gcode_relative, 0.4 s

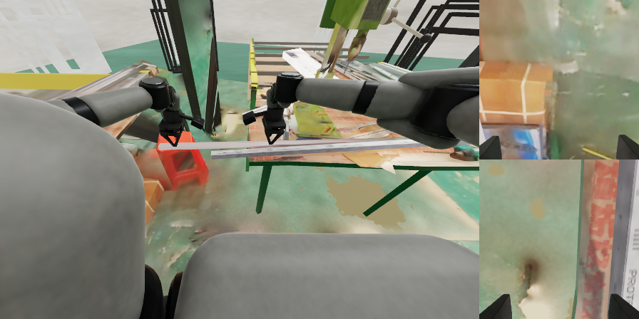R 540 -56 161, 0 0 -100, 100 3 0, 46. L 535 313 156, -1 14 -99, -100 -4 0, 55. Base. Camera 64 62 533, 69 0 -72, 0 -100 0

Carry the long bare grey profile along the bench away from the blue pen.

T1 G91 G1 X0.0 Y0.0 Z0.0 A0.0 B0.0 C0.0 S46.5
T2 G91 G1 X0.0 Y0.0 Z0.0 A0.0 B0.0 C0.0 S55.6
M100 (base) 16.8 10.9 0.0
